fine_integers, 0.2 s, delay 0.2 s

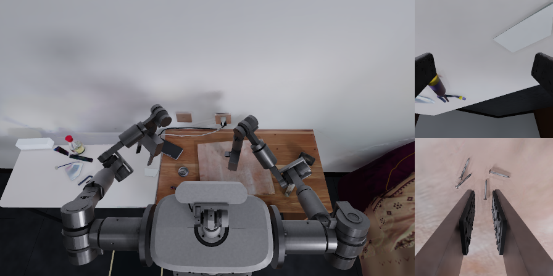R 432 -115 53, 0 0 -100, 97 -23 0, 15. L 452 371 78, -36 35 -87, -71 -71 0, 93. Camera -123 -4 1251, 51 3 -86, 2 -100 -2
43226,-11513,5311,-24682,-19429,16,1515,45244,37074,7753,-26414,10904,7109,9303

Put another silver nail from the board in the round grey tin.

43382,-11836,3305,-24750,-19436,28,1326,45256,37502,7714,-26372,10897,7145,9363
